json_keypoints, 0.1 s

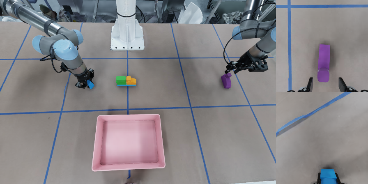R 435 -250 30, 0 0 -100, -85 53 0, 31. L 398 680 80, 0 0 -100, -2 -100 0, 59. Camera 807 6 707, -41 7 -91, 6 100 5
{"right": {"points": [435.1, -249.4, 149.6, 456.5, -263.4, 29.5, 412.9, -236.1, 29.6]}, "left": {"points": [397.9, 680.8, 199.5, 397.4, 640.9, 79.6, 399.1, 720.0, 79.4]}}

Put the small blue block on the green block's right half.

{"right": {"points": [435.0, -245.9, 200.1, 443.4, -251.6, 80.1, 426.0, -240.9, 80.1]}, "left": {"points": [398.0, 681.0, 199.5, 397.4, 640.8, 79.6, 399.1, 720.4, 79.4]}}
